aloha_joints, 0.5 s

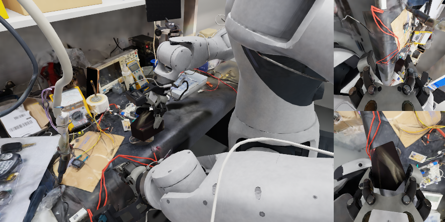R joints -41 -86 15 -90 -51 5 70, 312 174 94, 16 46 -87, 95 -32 0, 91. L joints 157 -57 -119 -125 -38 9 -10, 208 406 100, 73 -10 -68, 67 -9 73, 79. Camera -42 604 562, 42 -67 -61, -85 -53 0
[2.748, -0.992, -2.074, -2.174, -0.656, 0.153, -0.166, 0.66, -0.709, -1.499, 0.260, -1.579, -0.891, 0.096, 1.220, 0.75]

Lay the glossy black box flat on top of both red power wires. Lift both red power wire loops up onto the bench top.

[2.746, -1.026, -2.087, -2.167, -0.634, 0.163, -0.200, 0.66, -0.709, -1.498, 0.260, -1.579, -0.891, 0.096, 1.220, 0.41]
